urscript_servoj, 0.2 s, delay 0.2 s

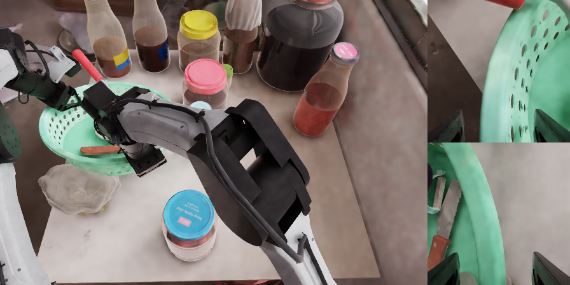R joints 48 130 101 -49 12 104, 351 116 125, 29 2 -96, -80 -54 -26, 58. L joints 20 147 121 -43 23 51, 557 350 97, 44 -26 -86, -57 -82 -4, 54. Camera -1 -13 718, 55 -4 -83, -2 -100 4
servoj([0.8298, 2.2666, 1.7705, -0.8574, 0.2018, 1.8083]) # right
rq_move(106) # right
servoj([0.3445, 2.5646, 2.1097, -0.7559, 0.4079, 0.8834]) # left
rq_move(114) # left

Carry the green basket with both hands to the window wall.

servoj([0.8310, 2.2703, 1.7706, -0.8592, 0.2040, 1.8106]) # right
rq_move(109) # right
servoj([0.3447, 2.5580, 2.0995, -0.7453, 0.4036, 0.8799]) # left
rq_move(112) # left
